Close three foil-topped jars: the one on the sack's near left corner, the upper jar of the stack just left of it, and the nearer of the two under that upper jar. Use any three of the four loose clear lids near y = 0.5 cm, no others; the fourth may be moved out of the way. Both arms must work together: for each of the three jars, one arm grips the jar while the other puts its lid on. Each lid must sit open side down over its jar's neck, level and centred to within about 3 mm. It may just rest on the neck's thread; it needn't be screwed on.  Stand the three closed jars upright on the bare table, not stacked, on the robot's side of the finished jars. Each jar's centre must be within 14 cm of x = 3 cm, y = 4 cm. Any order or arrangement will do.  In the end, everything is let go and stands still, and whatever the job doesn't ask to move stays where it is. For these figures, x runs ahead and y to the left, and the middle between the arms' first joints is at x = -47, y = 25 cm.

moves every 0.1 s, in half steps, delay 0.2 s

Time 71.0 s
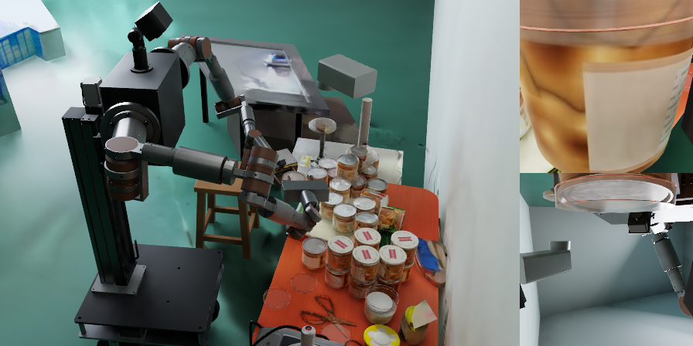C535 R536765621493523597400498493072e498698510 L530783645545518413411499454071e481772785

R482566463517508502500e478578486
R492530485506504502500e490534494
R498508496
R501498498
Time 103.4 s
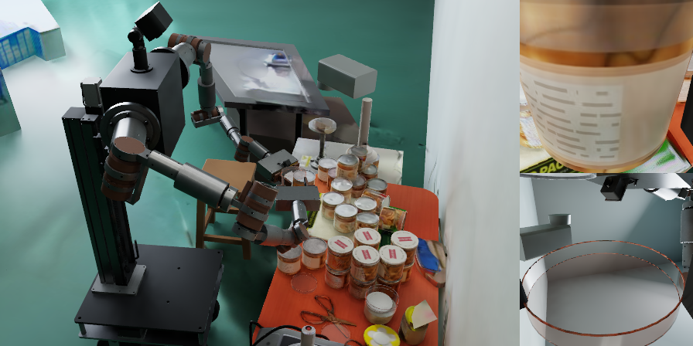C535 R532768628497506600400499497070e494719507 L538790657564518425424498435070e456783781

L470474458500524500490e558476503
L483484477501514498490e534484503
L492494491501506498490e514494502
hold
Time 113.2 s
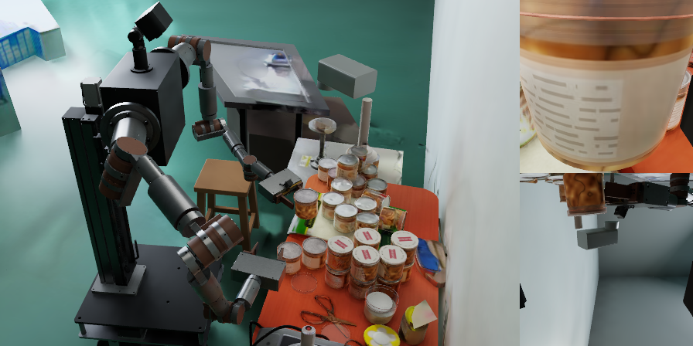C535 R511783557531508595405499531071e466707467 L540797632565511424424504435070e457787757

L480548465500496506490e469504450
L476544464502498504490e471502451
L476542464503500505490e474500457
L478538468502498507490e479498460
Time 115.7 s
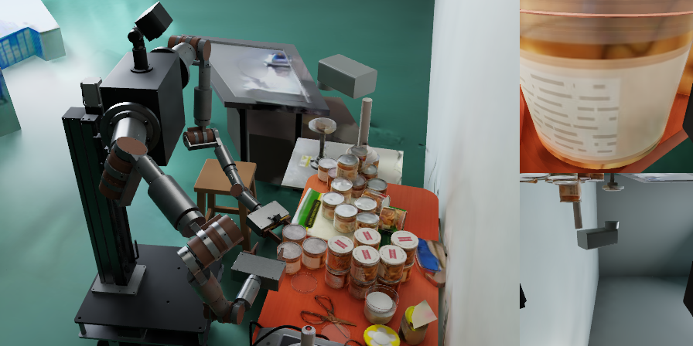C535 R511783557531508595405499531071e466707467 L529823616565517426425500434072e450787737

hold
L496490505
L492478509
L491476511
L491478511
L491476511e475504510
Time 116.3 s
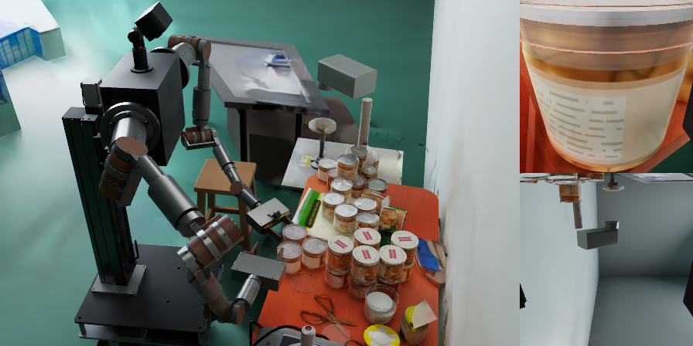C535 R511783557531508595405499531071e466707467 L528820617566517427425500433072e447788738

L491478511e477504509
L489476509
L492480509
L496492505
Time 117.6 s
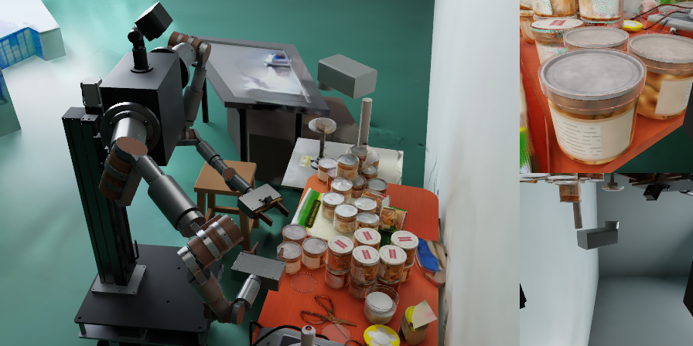C535 R511783557531508595405499531071e466707467 L519806624565515425424499435072e426788739

L483490541506496502500e446488504
L496496520e477494502
L499500504
hold
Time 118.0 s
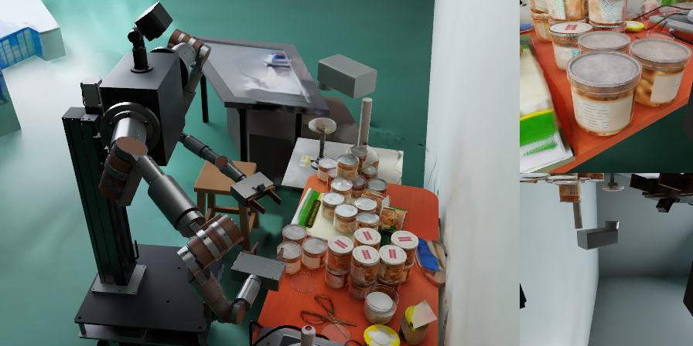C535 R511783557531508595405499531071e466707467 L514801633566518427426499433072e411786741

hold
hold
hold
hold
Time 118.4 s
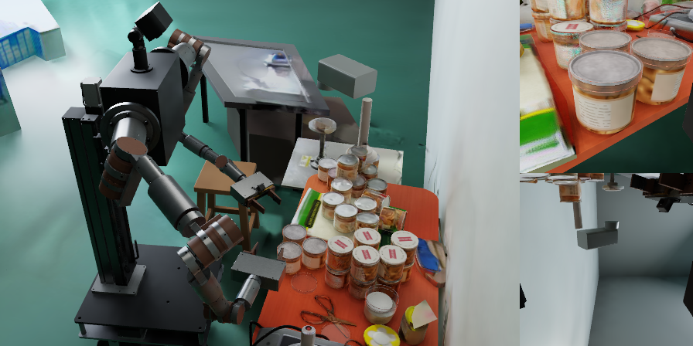C535 R511783557531508595405499531071e466707467 L514801633566518427426500433072e411786741

hold
hold
hold
hold
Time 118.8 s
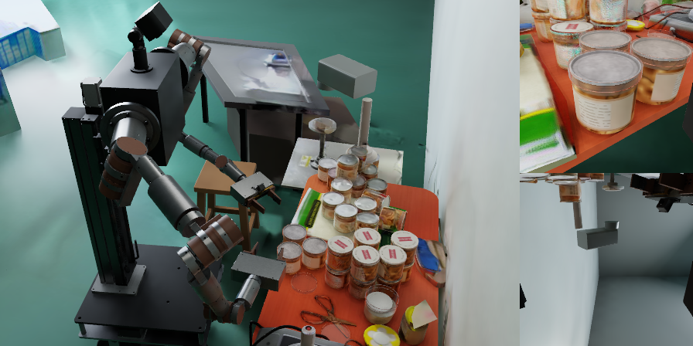C535 R511783557531508595405499531071e466707467 L514801633566518427426500433072e411786741

hold
hold
hold
hold
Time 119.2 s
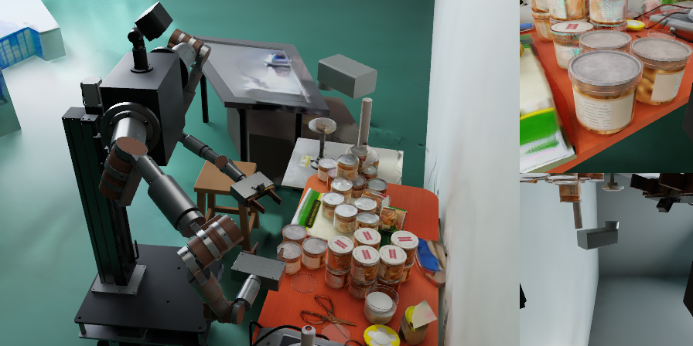C535 R511783557531508595405499531072e466707467 L514801633566518427426500433072e411786741

done
